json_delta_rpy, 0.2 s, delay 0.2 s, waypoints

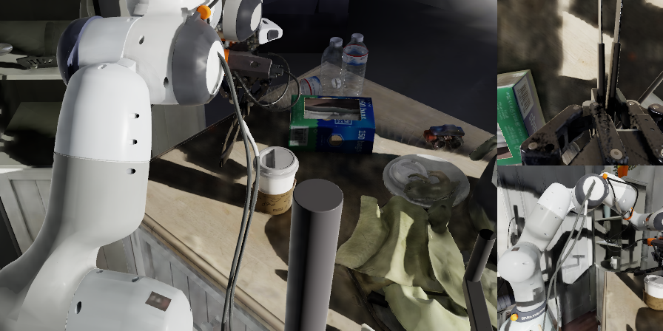R 675 -231 96, 0 0 -100, 30 96 0, 20. Camera -445 -163 836, 78 -6 -63, -7 -100 0

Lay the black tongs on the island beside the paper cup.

{"arm": {"position": {"x": -36.8, "y": -22.3, "z": 15.0}, "rotation": {"roll": -0.1, "pitch": -0.1, "yaw": -21.8}, "grip": 0.00}}
